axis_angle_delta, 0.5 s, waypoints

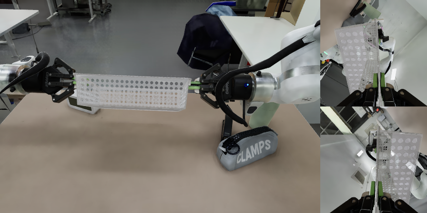R 458 -82 238, 2 100 0, -66 1 -75, 4. L 465 225 239, -2 -100 1, 66 -1 75, 4. Camera -66 7 570, 79 -1 -62, 1 -100 2

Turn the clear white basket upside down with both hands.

right position: 0.1 0.2 0.1; rotation: 0.03 1.00 0.00 59.1; gripper: 0.0
left position: 0.0 -0.1 0.1; rotation: 0.02 1.00 0.00 58.7; gripper: 0.0
